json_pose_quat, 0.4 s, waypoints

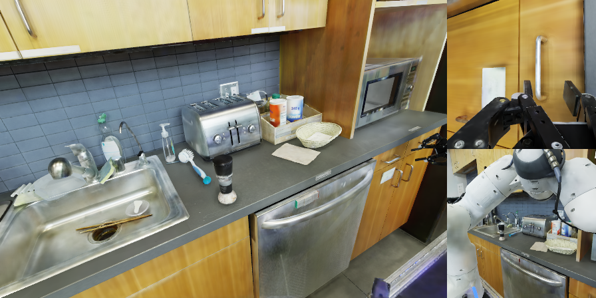R 342 -460 -63, 79 36 -50, 54 -2 84, 40. Camera -13 612 450, 81 -38 -44, -47 -88 -10
{"arm": {"position": [0.342, -0.460, -0.063], "rotation": [0.219, 0.552, 0.666, 0.452], "gripper": 0.040}}

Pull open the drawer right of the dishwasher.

{"arm": {"position": [0.386, -0.440, -0.092], "rotation": [0.219, 0.552, 0.666, 0.451], "gripper": 0.033}}
